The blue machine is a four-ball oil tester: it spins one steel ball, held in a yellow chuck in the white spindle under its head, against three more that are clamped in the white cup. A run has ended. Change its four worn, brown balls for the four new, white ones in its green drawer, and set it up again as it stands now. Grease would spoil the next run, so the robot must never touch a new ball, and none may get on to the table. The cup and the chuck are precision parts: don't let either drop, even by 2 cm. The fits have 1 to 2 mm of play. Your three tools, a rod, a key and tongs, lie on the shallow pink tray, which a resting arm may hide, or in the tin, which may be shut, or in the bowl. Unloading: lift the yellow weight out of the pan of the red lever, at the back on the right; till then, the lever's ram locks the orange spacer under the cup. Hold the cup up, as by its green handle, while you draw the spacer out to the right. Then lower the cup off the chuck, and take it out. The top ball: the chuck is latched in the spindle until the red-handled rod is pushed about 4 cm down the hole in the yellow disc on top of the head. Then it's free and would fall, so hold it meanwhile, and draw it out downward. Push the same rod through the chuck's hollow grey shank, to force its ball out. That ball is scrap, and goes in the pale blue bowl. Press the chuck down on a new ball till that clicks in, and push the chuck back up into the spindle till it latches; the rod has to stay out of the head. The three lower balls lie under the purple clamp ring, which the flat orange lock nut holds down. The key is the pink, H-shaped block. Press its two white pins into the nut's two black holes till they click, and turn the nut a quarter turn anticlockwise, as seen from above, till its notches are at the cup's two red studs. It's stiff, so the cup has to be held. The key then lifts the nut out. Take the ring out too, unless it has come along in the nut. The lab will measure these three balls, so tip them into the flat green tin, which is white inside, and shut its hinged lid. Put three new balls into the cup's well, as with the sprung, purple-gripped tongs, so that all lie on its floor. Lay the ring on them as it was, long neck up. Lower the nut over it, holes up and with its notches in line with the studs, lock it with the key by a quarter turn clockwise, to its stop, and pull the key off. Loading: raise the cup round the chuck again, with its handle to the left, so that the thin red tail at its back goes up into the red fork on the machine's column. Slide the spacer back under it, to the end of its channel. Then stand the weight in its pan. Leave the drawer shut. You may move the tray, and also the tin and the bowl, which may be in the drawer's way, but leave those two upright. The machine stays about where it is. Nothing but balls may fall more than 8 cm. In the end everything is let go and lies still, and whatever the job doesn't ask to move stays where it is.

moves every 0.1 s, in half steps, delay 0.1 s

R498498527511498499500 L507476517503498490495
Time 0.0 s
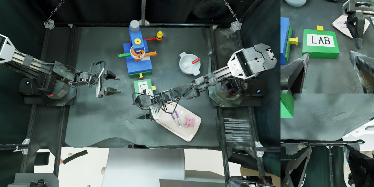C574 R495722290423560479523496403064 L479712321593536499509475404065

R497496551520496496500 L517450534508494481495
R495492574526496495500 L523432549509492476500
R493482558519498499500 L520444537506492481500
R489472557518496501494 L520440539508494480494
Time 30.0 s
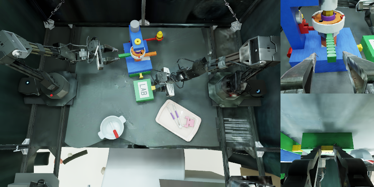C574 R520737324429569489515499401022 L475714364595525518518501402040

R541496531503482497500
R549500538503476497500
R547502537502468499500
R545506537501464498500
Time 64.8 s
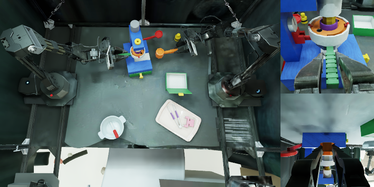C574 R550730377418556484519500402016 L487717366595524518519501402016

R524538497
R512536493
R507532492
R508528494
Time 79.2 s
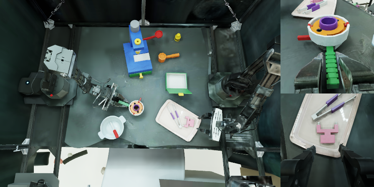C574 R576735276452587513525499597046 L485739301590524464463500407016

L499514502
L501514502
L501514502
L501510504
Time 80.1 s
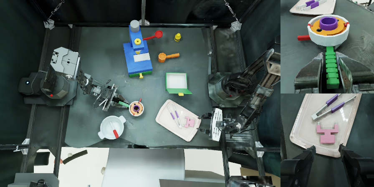C574 R576735276452587513525499597046 L486742301590524464463500407016

hold
hold
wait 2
R504504499502500515500
R507506496506498529500
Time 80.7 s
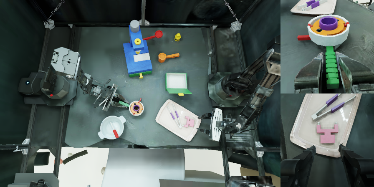C574 R576735276450586513526500597046 L486742301590524464463500407016

R509506497507496525500
R509506498508496528500
R506506502509498534500
R506504500507496525500
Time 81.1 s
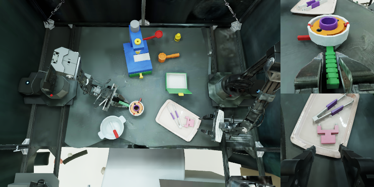C574 R577736276438577516526501597046 L486742301590524464463500407016

R504502499505496512500
hold
hold
hold
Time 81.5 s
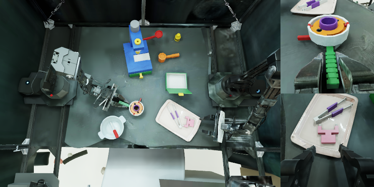C574 R578737275432571517524500597046 L486742301590524464463500407016

hold
R490508505
R479518508501500502500
R474526511
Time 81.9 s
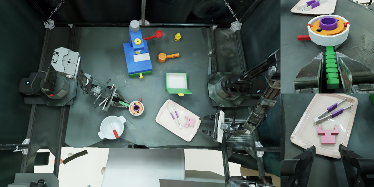C574 R577738275431570517523500597046 L486742301590524464463500407016

R471524512
R478518510
R483516509
R484514510
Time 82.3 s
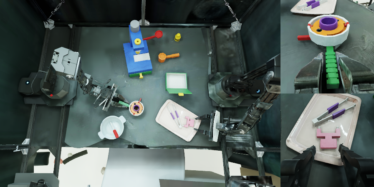C574 R573741276431570517523500597046 L486742301590524464463500407016

R485512508
R484512512
R483516516500506500500
R478520518500508500500
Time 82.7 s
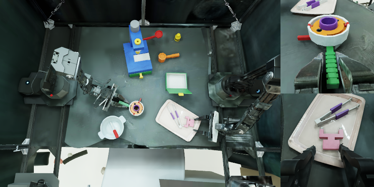C574 R573741275430570514521501598046 L486742301590524464463500407016

R480522519502508501500
R500500500500500500500
R500500500
R500502500
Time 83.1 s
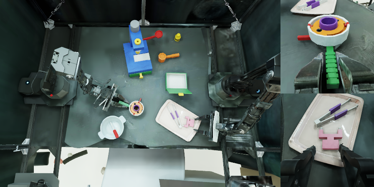C574 R573741275430570514521501598046 L486742301590524464463500407016

hold
R501500504
hold
hold
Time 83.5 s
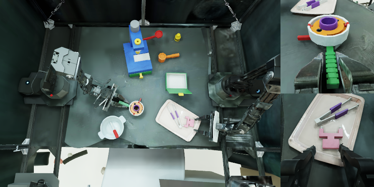C574 R574741275430570514521501598046 L486742301590524464463500407016

R499498502502502501506
R499498502502502501506
hold
hold
hold
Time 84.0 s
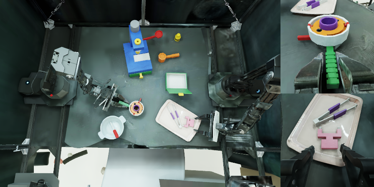C574 R574741276430570516522500598051 L486742301590524464463500407016

R499498496
R508488494
R519478493
R526472491
R529470488
R517478491
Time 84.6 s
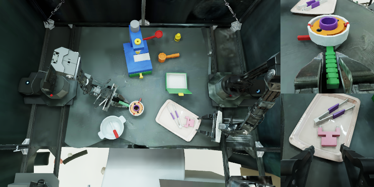C574 R577738275430570517522499598051 L486742301590524464463500407016

R510488495
R503494497
R502496494
R502496494
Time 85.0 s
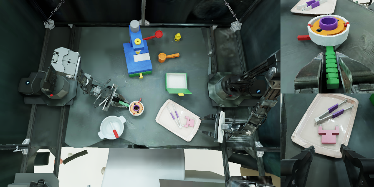C574 R578737275430570517522499597051 L486742301590524464463500407016

R502496494
R501496496
R500498500
hold
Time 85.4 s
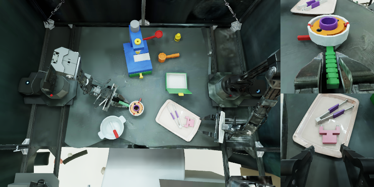C574 R578736274430570516522500598051 L486742301590524464463500407016

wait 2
R489510507498502499500
R481520515498506499500
R473530521500506500500
R472532525502506499500
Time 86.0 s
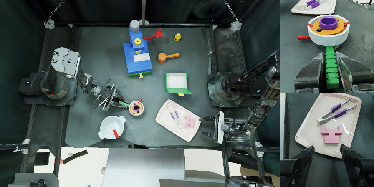C574 R576738274430570514523502597051 L486742301590524464463500407016

R479526523
R482522520
R485522521
R485522521
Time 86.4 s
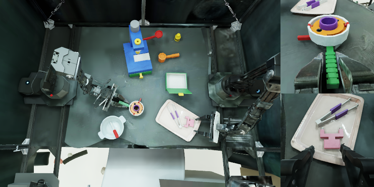C574 R573741275430570515523503597051 L486742301590524464463500407016

R487520521
R487520521
R487522521
R487524521
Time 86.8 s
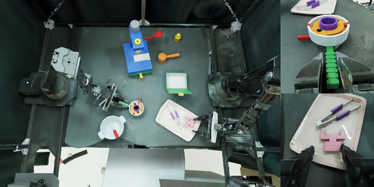C574 R571741274430570513522503598052 L486742301590524464463500407016

R500500500500500500500
R500500500
R503502503
R503502503
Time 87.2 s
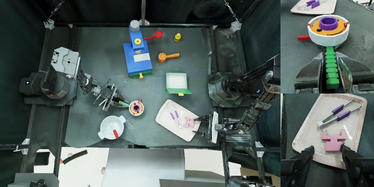C574 R572741274430570513522504598052 L486742301590524464463500407016

R503502505
R501502504
R501502504
R510492503
R521482500
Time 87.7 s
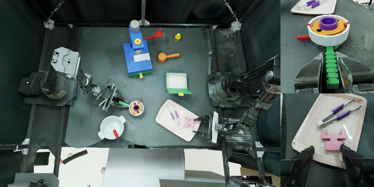C574 R572741274430570513522503597052 L486742301590524464463500407016

R526476495
R528472492
R518482495
R507492496
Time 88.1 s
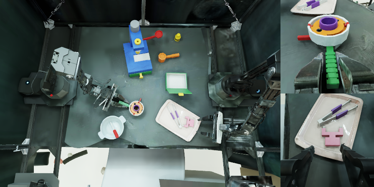C574 R577736273430570513522503598052 L486742301590524464463500407016

hold
hold
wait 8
R505502512502506499500
R509504526507510498500
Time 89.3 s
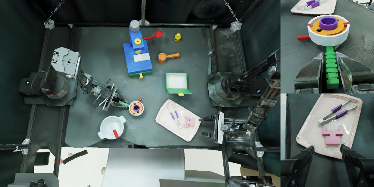C574 R577736274430570514523503597052 L486742301590524464463500407016

R506502521507508498500
R505502512
R494512507
R483522507
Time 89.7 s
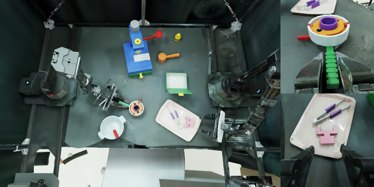C574 R578736276431570518526500597052 L486742301590524464463500407016

R477528508
R473530515
R480526517
R484522518
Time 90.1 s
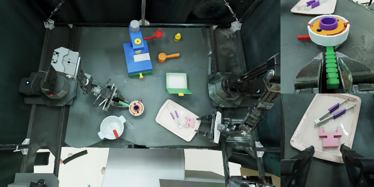C574 R574740275431571517525502597052 L486742301590524464463500407016

R486520519
R486520519
R490518520
R490518518
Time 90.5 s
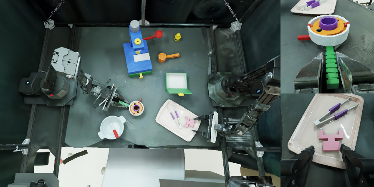C574 R572742275431570516525502597052 L486742301590524464463500407016

R490522520
R489522522
R491522524504504499500
R500500500500500500500
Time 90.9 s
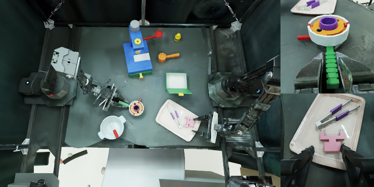C574 R571741274430570515524503597052 L486742301590524464463500407016

R500500500
R504500499
R504498499
R506500502
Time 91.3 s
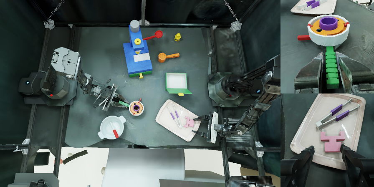C574 R571741274430570515524503597052 L486742301590524464463500407016

hold
hold
hold
hold
R501488502
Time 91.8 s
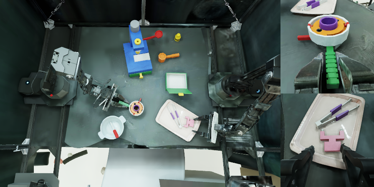C574 R572741274431570515524503597052 L486742301590524464463500407016

R501476502
R510476503499502489500
R519480506498502480500
R519488508496504478500
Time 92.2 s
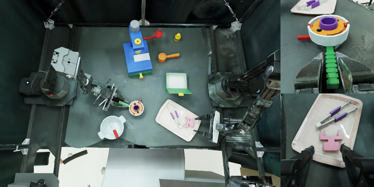C574 R574737275434574515523500597052 L486742301590524464463500407016

R516494509496504480500
R512496508497506482500
R512498508497504482500
R505498506497504489500
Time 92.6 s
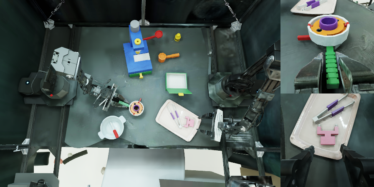C574 R577736276443581515524499597052 L486742301590524464463500407016

R501500502497504495500
hold
hold
hold
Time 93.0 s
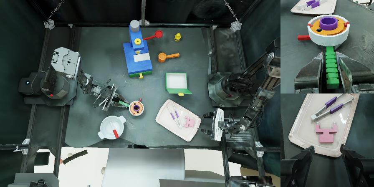C574 R577736277445582515525499597052 L486742301590524464463500407016

hold
R496500499
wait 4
R489512501500500500494
R480522502500500500494
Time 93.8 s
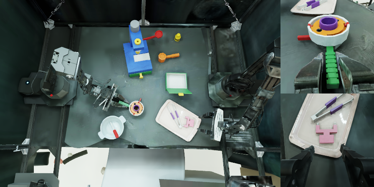C574 R577736276445583514525499597050 L486742301590524464463500407016

R476528503
R479528506
R487522509
R490520512
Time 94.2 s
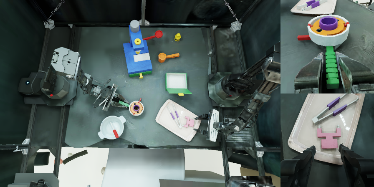C574 R573740276445583514525501597047 L486742301590524464463500407016

R494520513
R494520513
R496518513
R496516513
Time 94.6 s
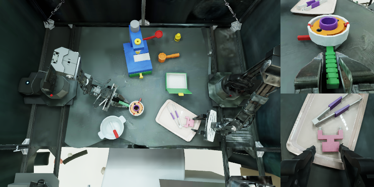C574 R571742276444582513524501597047 L486742301590524464463500407016

R495520515
R497522516
R501522517
R505520518503504497500
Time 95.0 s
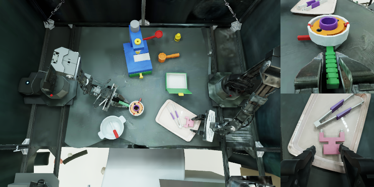C574 R569742275443581512524502597047 L486742301590524464463500407016

R507520519504504495500
R507522517504502495500
R507520517504502495500
R507520517504502495500
R507520517504502495500
R507520517504502495500
R507520517504502495500
R507520517504502495500
R507520517504502495500
R507520517504502495500
R507520517504502495500
R509516517504502495500
R514510515504502495500
R516506515504502495505
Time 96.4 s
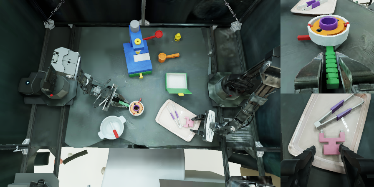C574 R569742275443581512524502597046 L485742301590524464463500407016

R521502515504502495505
R521498513504502495506
R520494510
R515494507
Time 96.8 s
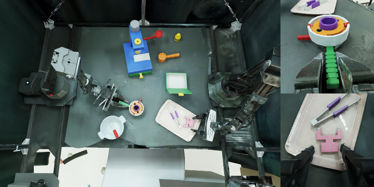C574 R571742276445582514526501597052 L485742301590524464463500407016

R511496505
R509500505
R507500504
R507500504
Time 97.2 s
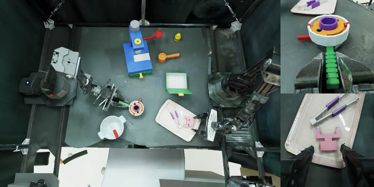C574 R572741277446583514526500596053 L485742301590524464463500407016

R507500504
R505500504
R505502506
hold
hold
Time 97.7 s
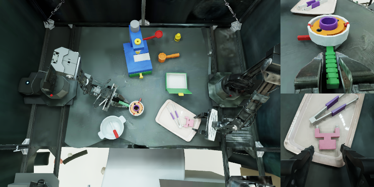C574 R573741277445583514525500597053 L485742301590524464463500407016

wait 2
R498504499
R496506501
R494512505
R492514506
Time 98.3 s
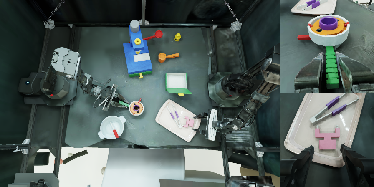C574 R572741277445582514524500597053 L485742301590524464463500407016

R491516508
R489516507
R489518507
R487518509
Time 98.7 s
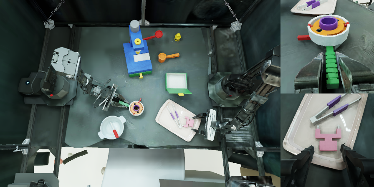C574 R571743277445582513523500597053 L485742301590524464463500407016

R491512508
R493508508
R496506507
R496506505
